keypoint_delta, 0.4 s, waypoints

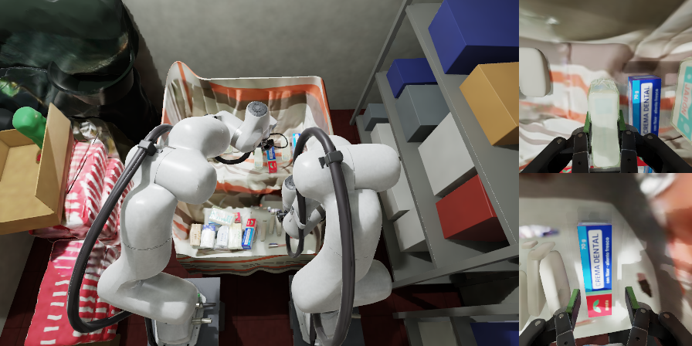R 148 1197 389, 9 99 -10, 100 -9 -1, 62. L -10 1083 687, -1 99 12, 100 0 6, 34. Camera 1125, 0 88 47, 100 0 0

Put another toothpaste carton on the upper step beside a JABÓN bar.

R499522500503500501494502500 L501506499465500498532500502
